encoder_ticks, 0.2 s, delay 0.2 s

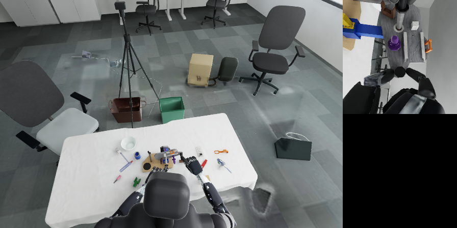R joints -19 -31 18 -97 74 -8 -35, 393 -120 171, 81 58 0, -7 9 99, 20, tips 17 19 127, 21 71 146, 6 38 86, -11 34 83, -29 33 81. L joints -21 6 -36 -91 -93 10 37, 337 -19 161, 77 -63 -1, 1 0 100, 11, tips -34 17 128, -32 63 143, -11 34 84, 6 36 82, 22 39 80. Camera -67 -34 1186, 63 -3 -78, -5 -100 0
1829,1698,2257,947,2888,1956,1649,20,17,19,127,21,71,146,6,38,86,-11,34,83,-29,33,81,1804,2112,1633,1014,995,2159,2471,11,-34,17,128,-32,63,143,-11,34,84,6,36,82,22,39,80

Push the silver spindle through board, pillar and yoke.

1832,1704,2252,947,2890,1953,1651,28,17,19,127,21,70,146,6,38,86,-11,34,83,-29,33,81,1792,2112,1640,1028,994,2157,2478,0,-34,17,128,-32,64,144,-11,34,84,6,36,82,22,39,80
